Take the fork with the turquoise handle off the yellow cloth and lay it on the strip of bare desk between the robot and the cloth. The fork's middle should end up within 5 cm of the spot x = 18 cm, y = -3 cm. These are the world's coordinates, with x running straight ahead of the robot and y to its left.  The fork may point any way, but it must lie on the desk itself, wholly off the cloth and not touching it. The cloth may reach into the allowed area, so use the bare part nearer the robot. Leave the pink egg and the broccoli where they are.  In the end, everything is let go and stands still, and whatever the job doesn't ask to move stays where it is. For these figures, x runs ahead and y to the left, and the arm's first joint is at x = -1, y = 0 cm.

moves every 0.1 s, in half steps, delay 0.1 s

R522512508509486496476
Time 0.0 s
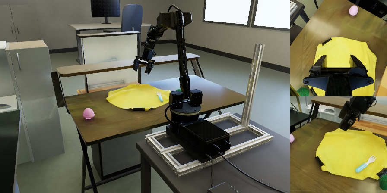C523 R493572491470588464416494554056

R540522515521472491476
R563536524532460487486
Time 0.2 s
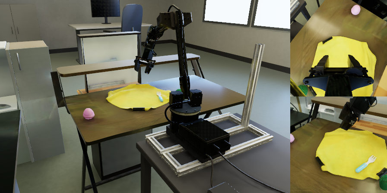C523 R494572491472589465414493551047

R578546526535452485500
R582556524537450483500
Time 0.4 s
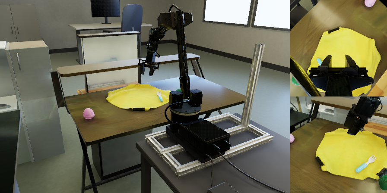C523 R502578494483595474405492532033

R577560524539450482500
R555558515534456486500
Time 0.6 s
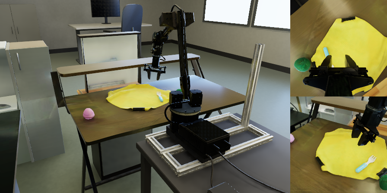C523 R510584497492599485401494512033

R536558508527462487500
R516544502516478492500
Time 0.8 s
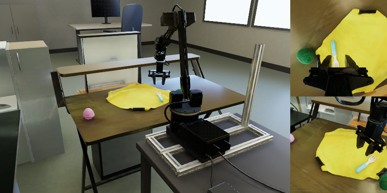C523 R515590499498600496400498497033

R504532500505494497500
R500518500
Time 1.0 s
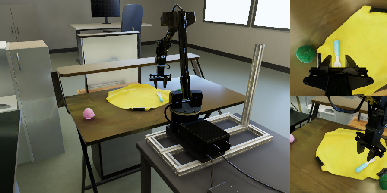C523 R516593499500600501400500492033

R502510499
R502508499
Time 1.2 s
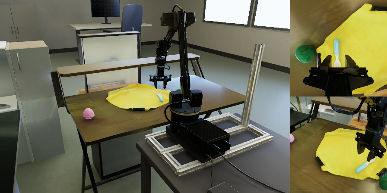C523 R516594499500600502400500492033

R502506499
R502506499
R502506499
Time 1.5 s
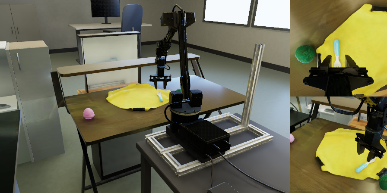C523 R516594499500600502400500492033

hold
hold
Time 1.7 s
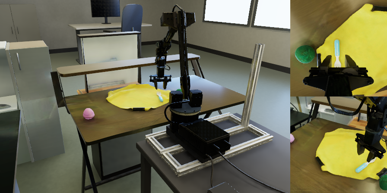C523 R516594499500600502400501492033

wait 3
R502514496
R506528494
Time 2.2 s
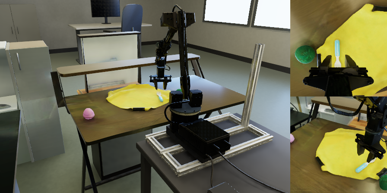C523 R516595499501600502400501492033

R506542494
R506550494
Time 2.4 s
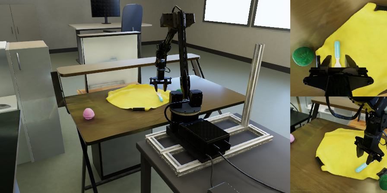C523 R516598499501600503400501492033

R507542496
R504532495
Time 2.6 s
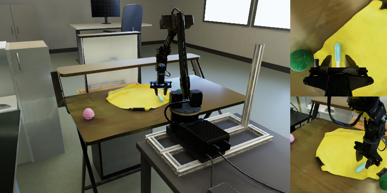C523 R517603499501600502400501492033

R503520498
R502514499
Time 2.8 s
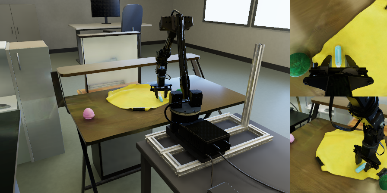C523 R517606498501600502400501492033

R501506502
hold
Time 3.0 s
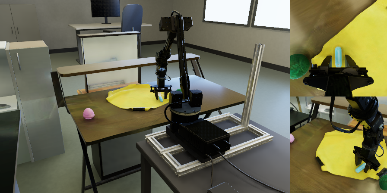C523 R517607498501600502400501492033

hold
hold
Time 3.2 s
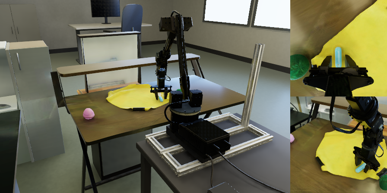C523 R517607498501600502400501492033

hold
R501498502500500500467
R500498500500500500467
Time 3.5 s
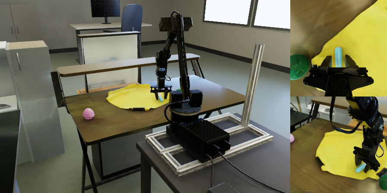C523 R517607498501600502400501492026

R500500500500500500481
R498500501500500500487
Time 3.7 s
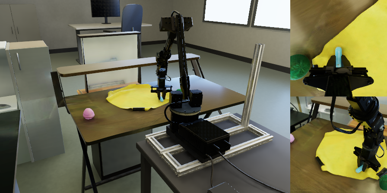C523 R517607498501600502400501492014

R497500499500500500487
R500500500500500500487
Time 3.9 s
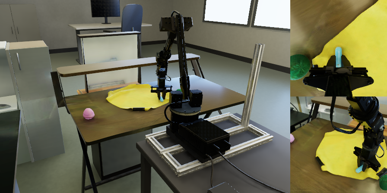C523 R517607498501600502400501492014

R498488501
R500474500
R499452503
R501434502
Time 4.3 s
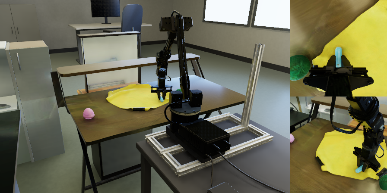C523 R518606497501600500400501492014

R500428504
R500434507
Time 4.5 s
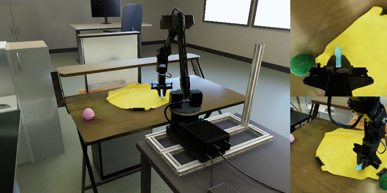C523 R518601496501600498400501492014

R498456508
R499476506
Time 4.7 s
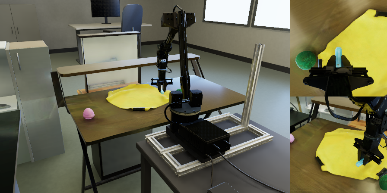C523 R518596497501600499400501492014

R499488503
R501490502
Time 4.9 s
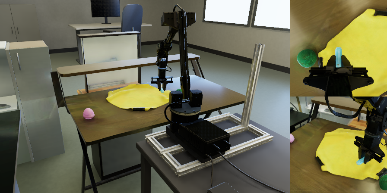C523 R518595497501600499400501492014

R499488503
R499488503
R502490503
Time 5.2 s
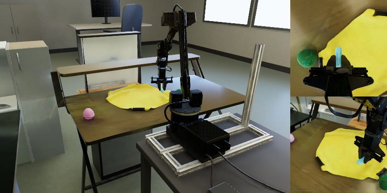C523 R518595497501600500400501492014

R502494503
hold
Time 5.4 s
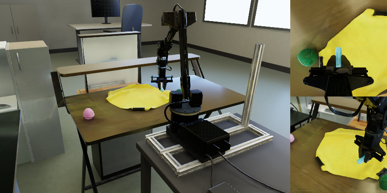C523 R518594497501600500400501492014

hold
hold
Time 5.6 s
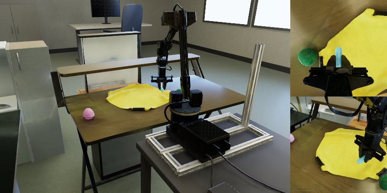C523 R518594497501600500400501492007

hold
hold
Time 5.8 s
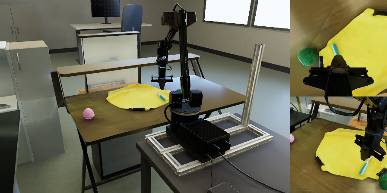C523 R518594497501600500400501492000

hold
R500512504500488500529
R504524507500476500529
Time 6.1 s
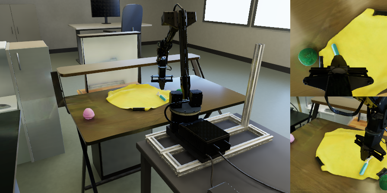C523 R518594497501600500400501492000

R505538508500468500521
R505550508498462501500
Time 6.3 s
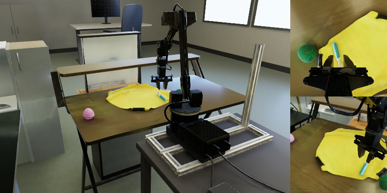C523 R518594498501600502402501479026

R505556504497470499500
R506558501497480499500
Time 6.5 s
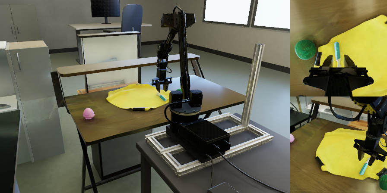C523 R518598499501600502406501466028

R503546501498490501500
R503540498
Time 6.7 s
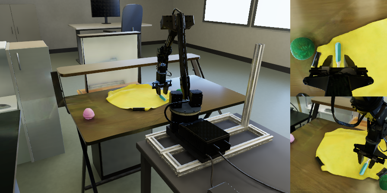C523 R518602500501600502409502460028

R502528496
R502524496
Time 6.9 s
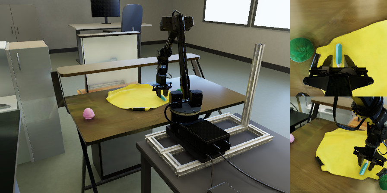C523 R518605500501600502409502459028

R502518496
R502516496
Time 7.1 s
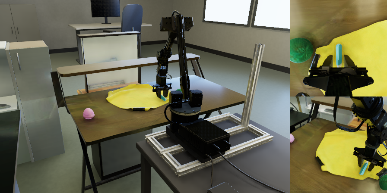C523 R518605500501600502409502459028

R501512497
R501512494
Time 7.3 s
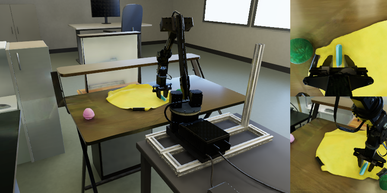C523 R518606500501600502409502459028

R500512496
R501512497
R501510497
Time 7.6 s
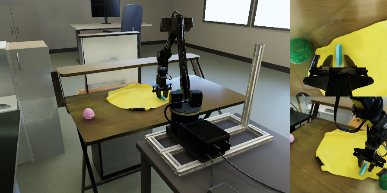C523 R518606500501600502409502459028

R502506496
hold
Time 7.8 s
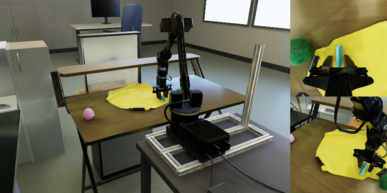C523 R519607500501600502409502459028

hold
R500502500500500500472
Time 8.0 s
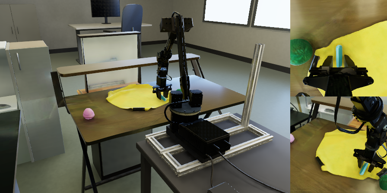C523 R519607500501600502409502459028

R500502500500500500472
R498500501500500500484
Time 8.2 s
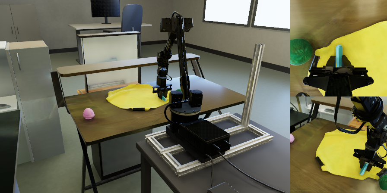C523 R519607500501600502409502459014

R500500500500500500488
R500500500500500500488
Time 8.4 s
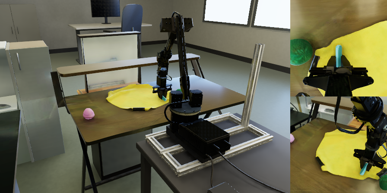C523 R519607500501600502409502459013

R499500498500500500488
R498486501
R500474500
R500452500
R500434500
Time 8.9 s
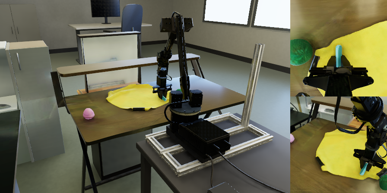C523 R519606500501600501409501459013

R500428504
R499434506
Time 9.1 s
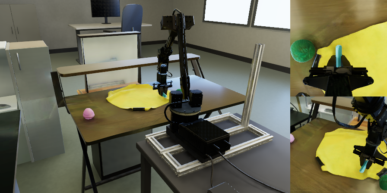C523 R519601499501600499409501459013

R499456506
R500476504
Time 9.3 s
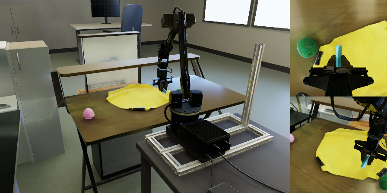C523 R519596499501600500409501459013

R501486502
R498488501
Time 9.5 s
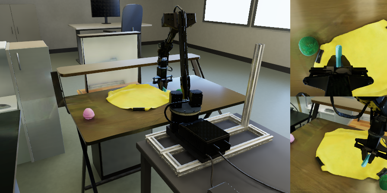C523 R519596499501600501409501459013

R498490501
R500488500
R499490503
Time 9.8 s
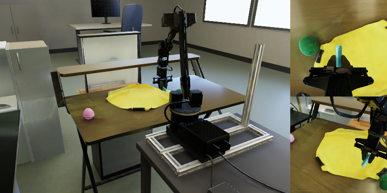C523 R519595499501600501409501459013

R498494501
hold
